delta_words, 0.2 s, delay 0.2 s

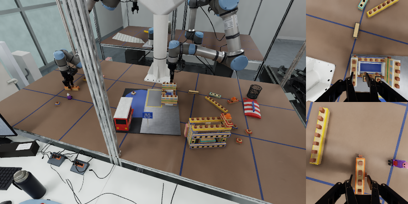R -768 802 1242, 0 100 0, -7 0 -100, 53. L 157 698 1178, 1 100 1, -6 1 -100, 46. Camera 842, 0 62 78, 100 0 0

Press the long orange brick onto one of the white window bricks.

R right 0 close 53 L right 66 up 27 near 110 tipaway 0 close 1
